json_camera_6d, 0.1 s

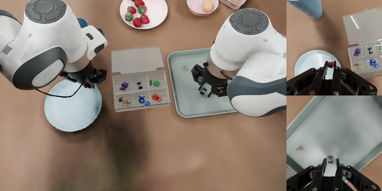R 208 -18 780, 1 37 93, 79 56 -23, 32. L -171 -37 744, 0 33 94, 100 7 -3, 20. Camera 750, -1 -36 -93
{"right": {"position": [0.208, -0.018, 0.780], "rotation": [0.609, -0.738, 0.289, 0.793, 0.564, -0.230], "gripper": 0.032}, "left": {"position": [-0.171, -0.037, 0.744], "rotation": [0.076, -0.941, 0.331, 0.997, 0.071, -0.029], "gripper": 0.020}}

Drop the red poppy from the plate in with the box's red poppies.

{"right": {"position": [0.205, -0.017, 0.790], "rotation": [0.599, -0.747, 0.288, 0.800, 0.556, -0.225], "gripper": 0.033}, "left": {"position": [-0.083, -0.024, 0.735], "rotation": [-0.019, -0.930, 0.366, 1.000, -0.022, -0.002], "gripper": 0.000}}
